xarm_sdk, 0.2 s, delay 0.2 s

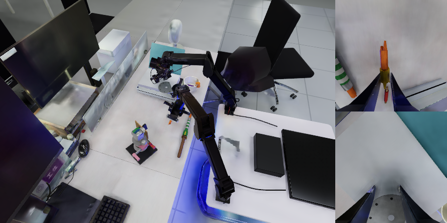R 499 -321 107, 23 -24 -94, -70 -71 2, 51. L 350 -83 59, 27 8 -96, 96 -12 26, 20. Camera 201 627 1023, 16 -60 -79, -97 -26 0
right.set_servo_cartesian([499.0, -321.3, 106.7, 179.0, -19.5, -44.1])
right.set_gripper_position(493)
left.set_servo_cartesian([349.6, -83.3, 58.9, 164.9, -6.2, 84.8])
left.set_gripper_position(192)

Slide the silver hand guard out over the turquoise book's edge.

right.set_servo_cartesian([488.7, -305.8, 106.5, 179.1, -18.2, -43.9])
right.set_gripper_position(501)
left.set_servo_cartesian([349.6, -83.4, 59.0, 164.9, -6.2, 84.8])
left.set_gripper_position(0)
